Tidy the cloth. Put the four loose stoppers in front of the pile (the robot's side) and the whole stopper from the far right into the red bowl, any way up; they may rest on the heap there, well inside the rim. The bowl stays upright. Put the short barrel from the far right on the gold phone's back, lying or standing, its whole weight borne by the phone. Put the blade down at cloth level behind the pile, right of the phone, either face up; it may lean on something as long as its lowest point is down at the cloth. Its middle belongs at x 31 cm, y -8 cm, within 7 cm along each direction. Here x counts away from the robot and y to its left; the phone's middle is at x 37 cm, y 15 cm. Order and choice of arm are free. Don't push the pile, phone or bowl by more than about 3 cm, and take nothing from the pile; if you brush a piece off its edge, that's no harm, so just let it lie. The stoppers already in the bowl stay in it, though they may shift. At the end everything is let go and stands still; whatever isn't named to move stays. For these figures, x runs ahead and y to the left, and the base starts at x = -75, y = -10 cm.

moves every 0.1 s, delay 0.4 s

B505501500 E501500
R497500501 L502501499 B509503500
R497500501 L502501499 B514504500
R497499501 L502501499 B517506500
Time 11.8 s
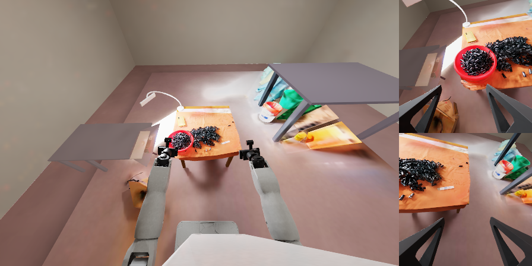C551 R589691363510563577598483502089e581658213 L443685366491558581599515500089e452658214 E500551

R497500501 B519507500
B519507500
B519507500
B519507500
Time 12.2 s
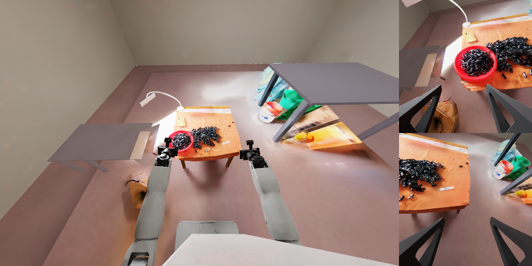C550 R592683361510563577598483502089e583651211 L446678365491558581599515500089e455651212 E500551

B519507500
B519507500
B519507500
B519507500
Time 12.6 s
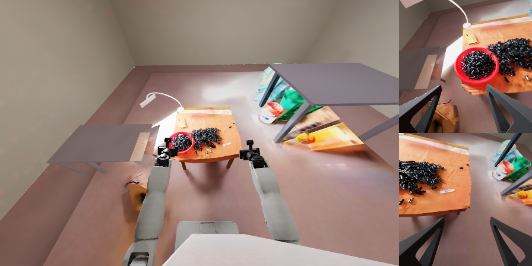C551 R589686361509563577598483502089e581653211 L443680364490558581599515501089e452653212 E500551

B519507500
B519507500
B519507500
B519507500
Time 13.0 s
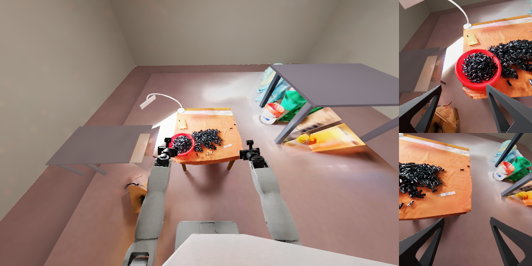C551 R591688360510563577598483501089e582655209 L445682364491558581599515500089e453655211 E500551

B519507500
B519507500
B519507500
B519507500
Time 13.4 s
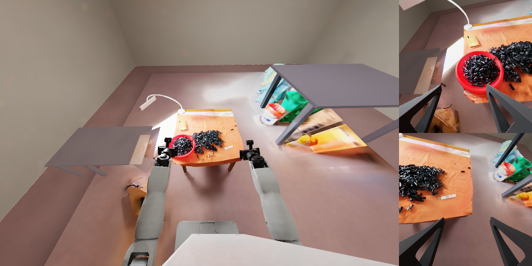C551 R587685362509563577598483502089e579652211 L441679364490558581599515501089e450652212 E500551

B519507500
B519507500
B520507500
B520507500
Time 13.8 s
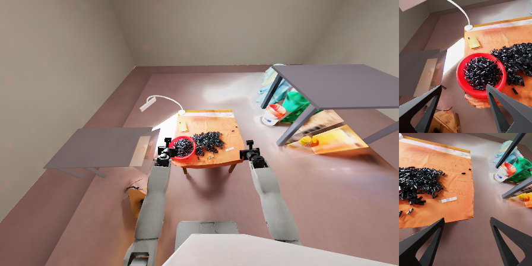C551 R590685357509563577598483502089e583652207 L444679360490558581599515501089e454652208 E500551

B520507500
B519507500
B519507500
B519507500
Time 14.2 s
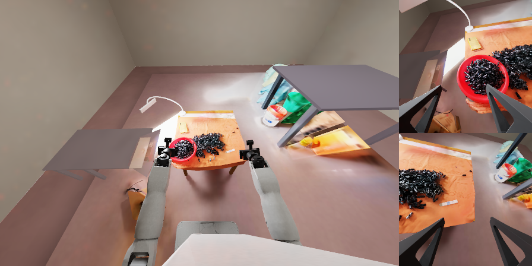C550 R589686364510563577598483501089e580653214 L443680369492558581599515499089e451653216 E500551

B519507500
B519507500
B519507500
B519507500
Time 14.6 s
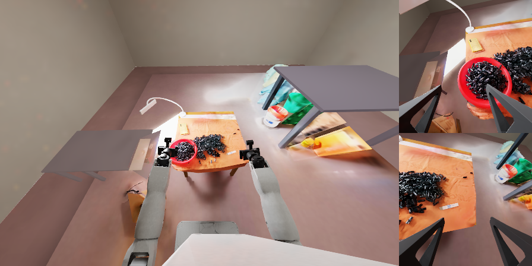C551 R588687360509563577598483502089e580654210 L442681363491558581599515501089e451654211 E500551

B519507500
B519507500
B519507500
B519507500
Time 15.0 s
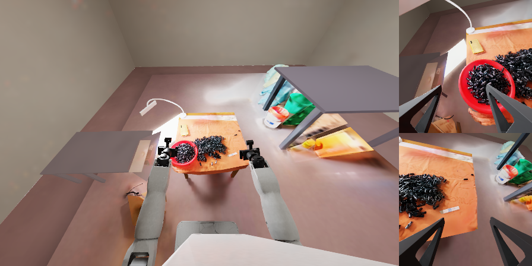C550 R587686363510563577598483502089e578654212 L441680366491558581599515500089e449654214 E500551

B519507500
B519507500
B519507500
B519507500
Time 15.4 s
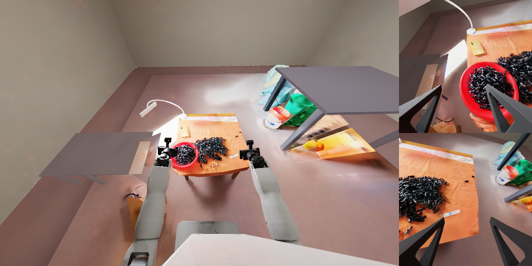C551 R589686361509563577598483502089e581653211 L443680364491558581599515501089e452653212 E500551

B519507500
B519507500
B519507500
B519507500
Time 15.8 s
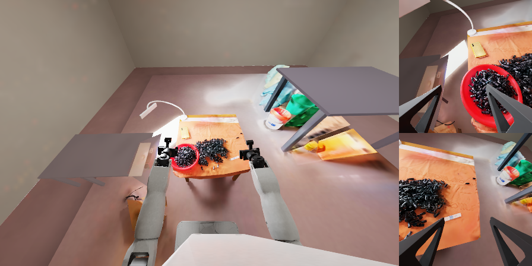C550 R589684364510563577598483501089e580651214 L443678368491558581599515500089e451651216 E500551

B519507500
B519507500
B519507500
B519507500
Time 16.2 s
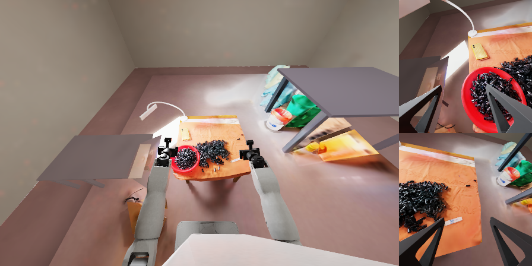C551 R590688357511563577598483501089e580655207 L444682362492558581599515499089e451655209 E500551

B519507500
B519508500
B519508500
B519507500
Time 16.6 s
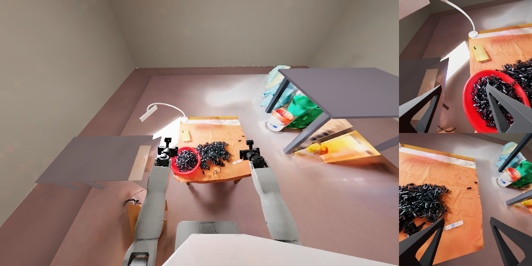C550 R589686362510563577598483502089e580653212 L443680366491558581599515500089e451654214 E500551

B519507500
B519507500
B519507500
B519507500
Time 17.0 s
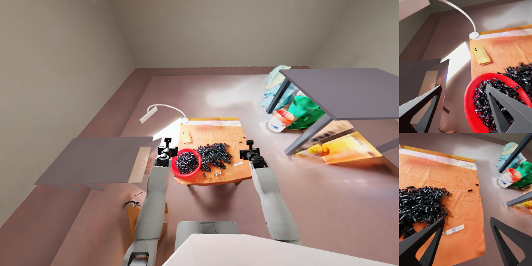C551 R591691359510563577598483502089e583658209 L445685362491558581599515500089e454658210 E500551

B519507500
B519507500
B519507500
B519507500
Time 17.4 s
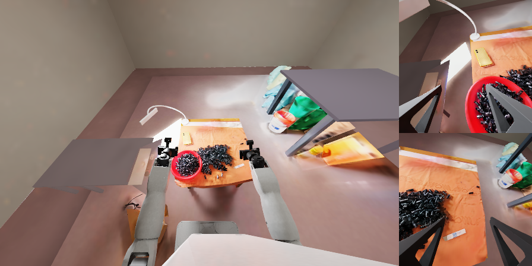C551 R590686362510563577598483502089e581653211 L444680365491558581599515500089e452654213 E500551

B519507500
B519507500
B519507500
B520507500
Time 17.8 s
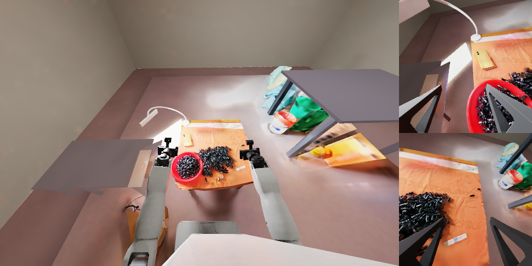C551 R588681363509563577598483502089e580648213 L442675366490558581599515501089e451649214 E500551

B520507500
B520507500
B519507500
B519507500
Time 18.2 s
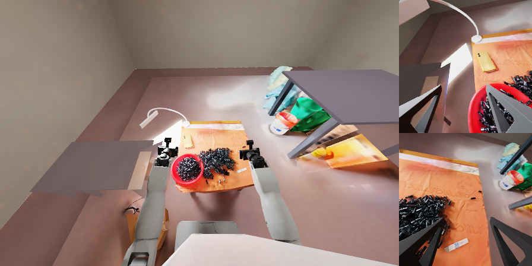C551 R588688356510563577598483502089e579655206 L442682360491558581599515500089e451656207 E500551

B519507500
B519507500
B519507500
B519507500
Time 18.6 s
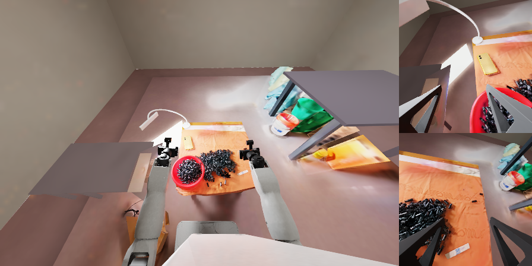C551 R591687361509563577598483502089e583654210 L445681363491558581599515501089e455654211 E500551

B519507500
B519507500
B519507500
B519507500
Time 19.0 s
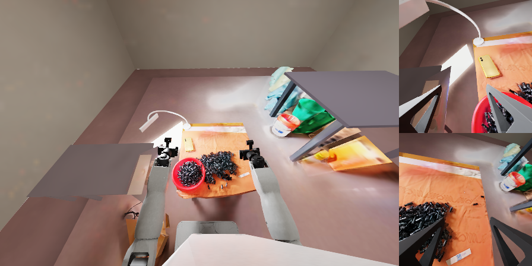C551 R591688361510563577598483502089e583655211 L445682364491558581599515500089e455656212 E500551

B519507500
B519507500
B519507500
B519507500
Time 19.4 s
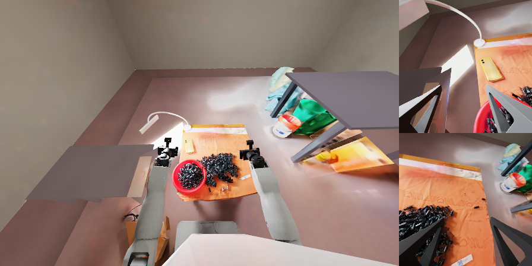C551 R589687360510563577598483502089e581654210 L443681364491558581599515500089e452655211 E500551

B519507500
B519507500
B519507500
B519507500
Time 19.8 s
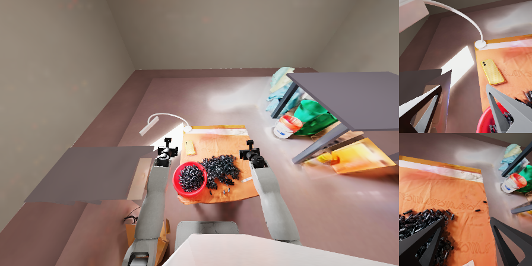C551 R589688361510563577598483502089e580655211 L443682365491558581599515500089e451655212 E500551

B519507500
B519507500
B519507500
B519507500
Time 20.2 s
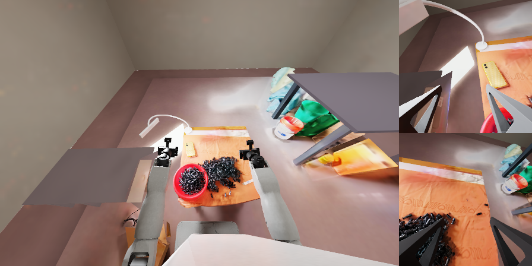C551 R591685362510563577598483502089e583653212 L445680365491558581599515500089e454653213 E500551

B519507500
B519507500
B515506500
B510504500
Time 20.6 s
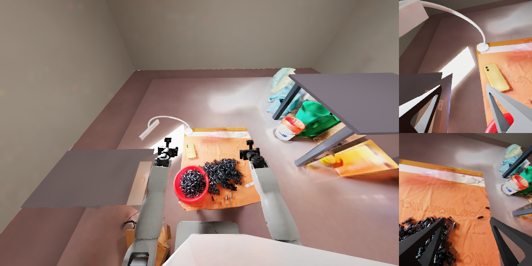C551 R590688361510563577598483502089e581656210 L444683365491558581599515500089e453656212 E500551

B505503500
hold
hold
hold
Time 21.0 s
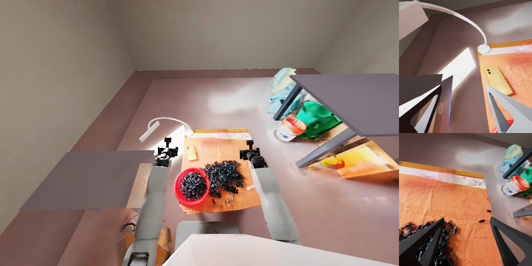C550 R591685361509563577598483502089e584652211 L445679364490558581599515501089e455653211 E500551

R509508499498499500460
R518516499497498501460
R525523498494496502473
R531523498492495501493
R532520500491495501500
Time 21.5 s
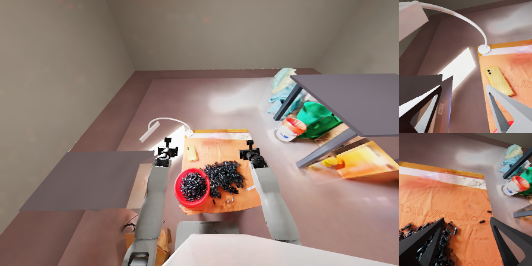C550 R591686361509564577599483503082e584652211 L445679364490558581599515501089e455653211 E500551

R530519501492495501500
R529520501492495502500
R529522500491495502500
R529522499491495502500
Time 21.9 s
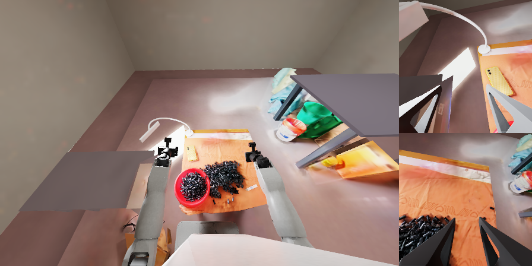C550 R598695360501571571599487511046e592651213 L445679364490558581599515501089e455653211 E500551

R528521500491495502500
R527522501491495502500
R526521502492496502500
R518511503495498501500
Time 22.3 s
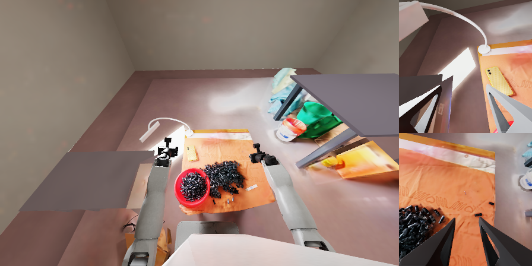C550 R608704360493579562598493519046e603648219 L445679364490558581599515501089e455653211 E500551

R514510504496498501500
R509514503495497502500
R511515504495497501500
R510509503497498500500
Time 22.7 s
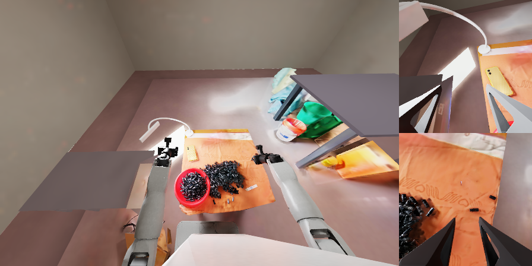C550 R616713359487585551597499526046e612644225 L445679364490558581599515501089e455653211 E500551

R508505505
R503507504
R499508504
R499508503
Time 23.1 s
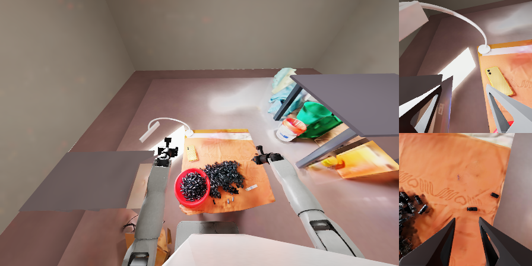C550 R620719360483588544596504529046e615642232 L445679364490558581599515501089e455653211 E500551

R497507503
R497507504
R498506503
R499503502
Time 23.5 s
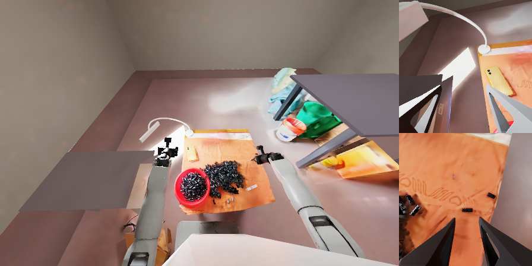C550 R622721361483588544595503530046e615641235 L445679364490558581599515501089e455653211 E500551

hold
hold
hold
hold
